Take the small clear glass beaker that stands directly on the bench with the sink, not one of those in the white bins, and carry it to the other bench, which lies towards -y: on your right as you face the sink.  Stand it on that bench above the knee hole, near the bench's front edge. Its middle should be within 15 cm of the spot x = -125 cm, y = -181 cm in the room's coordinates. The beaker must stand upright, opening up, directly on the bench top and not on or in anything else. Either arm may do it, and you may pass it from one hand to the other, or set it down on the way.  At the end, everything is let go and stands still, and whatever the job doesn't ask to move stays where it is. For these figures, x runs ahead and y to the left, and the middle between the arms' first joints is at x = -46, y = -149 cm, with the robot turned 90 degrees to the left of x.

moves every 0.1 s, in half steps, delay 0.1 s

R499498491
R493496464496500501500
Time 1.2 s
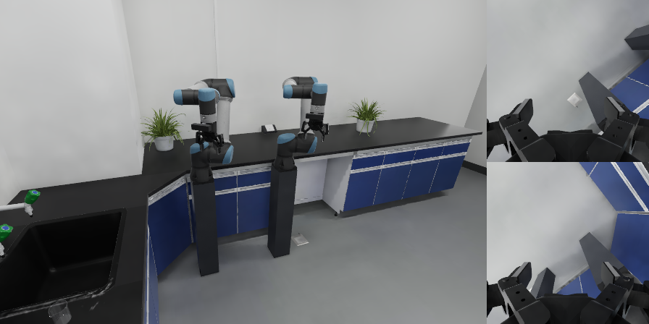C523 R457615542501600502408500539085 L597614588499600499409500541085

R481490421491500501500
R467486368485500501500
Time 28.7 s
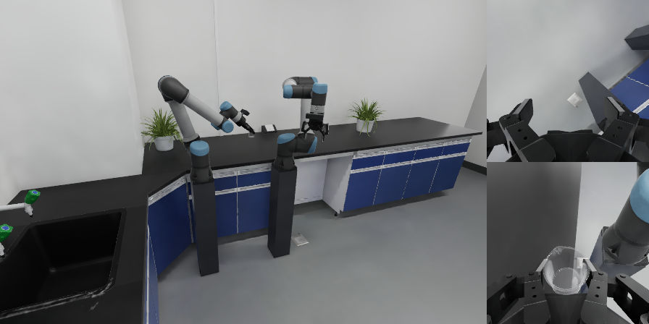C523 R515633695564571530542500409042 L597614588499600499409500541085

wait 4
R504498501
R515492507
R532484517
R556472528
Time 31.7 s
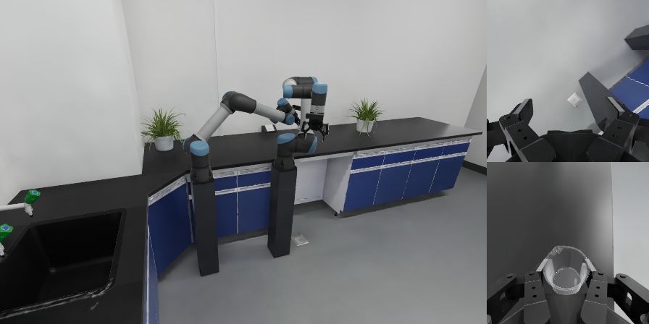C523 R622641763562571534548500412041 L597614588499600499409500541085

R599644599500496500490
R581642589
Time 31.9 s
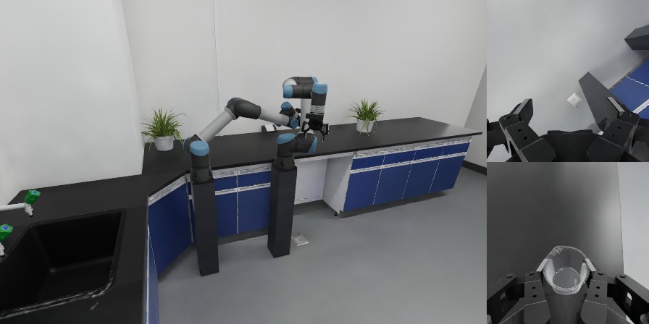C523 R629650769561571535549500413041 L597614588499600499409500541085

R566638578500496500490
R550630566
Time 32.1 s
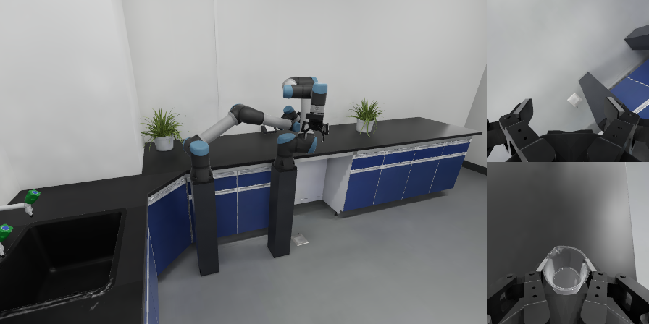C523 R634658774561571535550500413041 L597614588499600499409500541085

R537618556
R527606546
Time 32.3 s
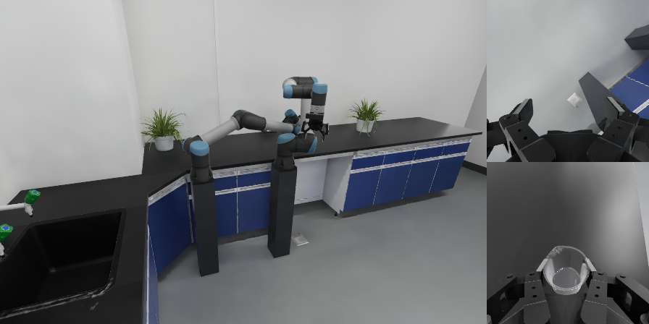C523 R637666778561571536550500414041 L597614588499600499409500541085

R518590537498498499490
R512572529
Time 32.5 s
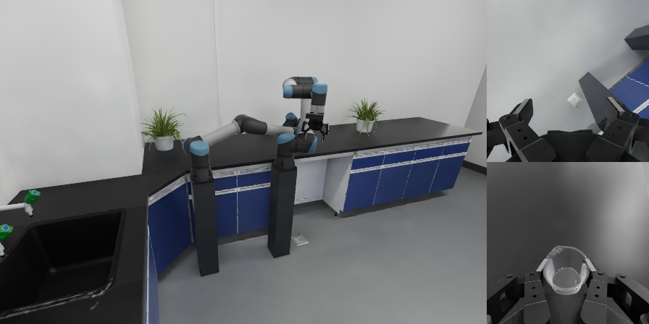C523 R638672781561571536551500414041 L597614588499600499409500541085

R506552521
R504532514
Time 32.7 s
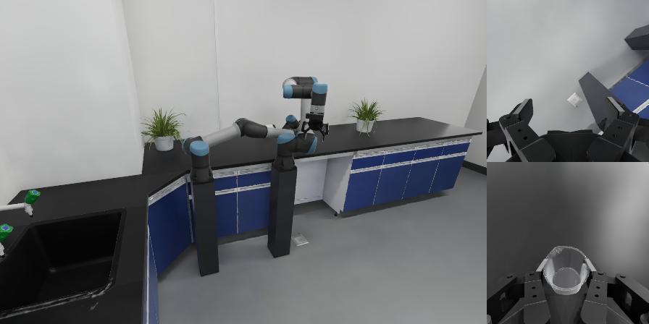C523 R639676782561571536551500414041 L597614588499600499409500541085

R502518507
R501510504
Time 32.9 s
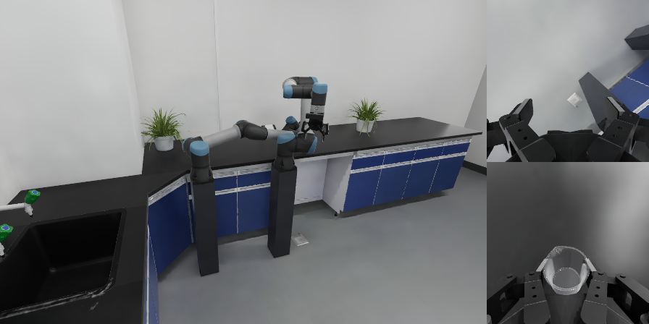C523 R639678783561571536551500414041 L597614588499600499409500541085

R499504502
hold
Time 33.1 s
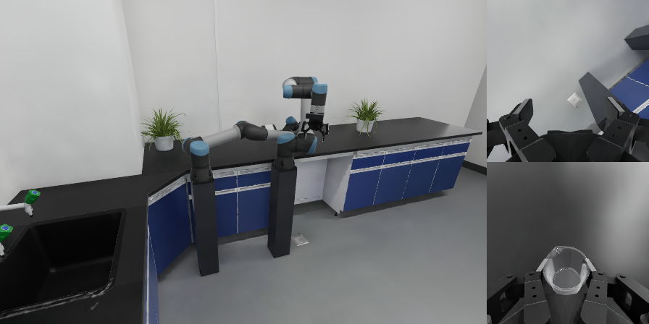C523 R639678783561571536551500414041 L597614588499600499409500541085

hold
hold
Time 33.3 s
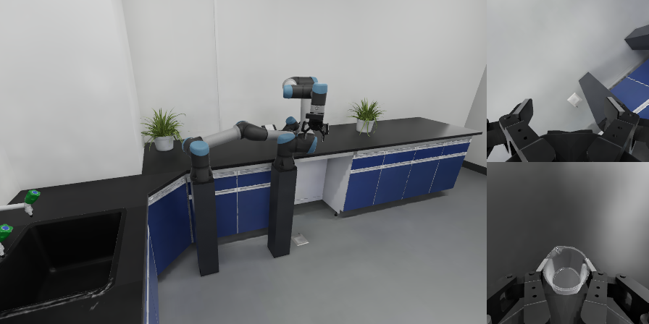C523 R639679783561571536551500414041 L597614588499600499409500541085

hold
R500502500
R500504500
R500506500
R500508500
R500508500
